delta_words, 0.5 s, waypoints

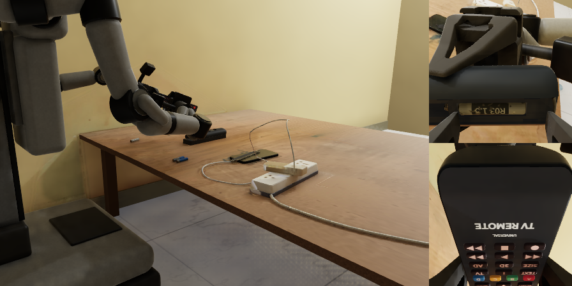R -166 185 1305, -51 -11 85, 38 -92 11, 46. L -212 171 1296, 73 24 -64, -57 -31 -76, 57. Camera 341, 0 25 97, 100 0 0

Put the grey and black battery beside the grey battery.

R left 5 up 1 away 1 ccw 1 close 46 L right 2 tipaway 0 close 12
